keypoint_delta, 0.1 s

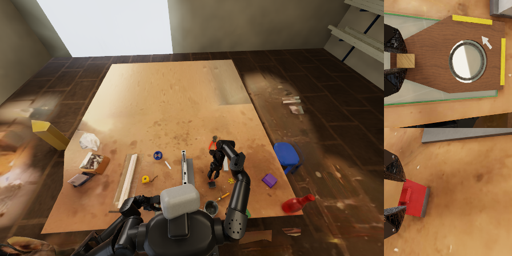R 161 1231 447, -18 90 -41, 94 28 20, 37. L -256 1283 248, 42 91 3, 8 0 -100, 20. Camera 1307, 0 78 63, 100 1 0

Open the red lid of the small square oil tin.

R505473504506504507496500503 L498502500499500510500500487
